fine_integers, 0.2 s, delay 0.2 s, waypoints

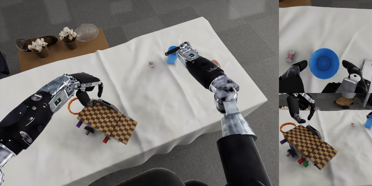R 586 -398 79, 55 3 -84, 6 -100 0, 73, tips 28 -8 146, 18 86 142, 2 26 75, -14 30 76, -32 34 79. L 432 22 174, -26 -22 -94, 65 -76 0, 15, tips -16 29 139, -5 68 135, 6 33 70, 22 35 69, 39 39 70. Camera 125 -7 764, 41 -18 -89, -39 -92 1
58614,-39751,7900,-29928,-943,-8909,7327,2826,-765,14580,1797,8614,14196,179,2637,7458,-1442,2967,7612,-3174,3353,7875,43236,2171,17413,27942,10390,-4870,1487,-1557,2946,13858,-501,6816,13484,569,3304,6954,2209,3455,6863,3873,3878,6950

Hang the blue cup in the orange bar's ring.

58714,-39638,7645,-29944,-919,-8906,5924,2814,-455,14597,1756,8193,14246,179,2637,7457,-1442,2967,7611,-3174,3353,7874,43176,2113,17434,27978,10365,-4903,2207,-1557,3022,13832,-501,6803,13480,569,3305,6953,2208,3457,6856,3873,3878,6949
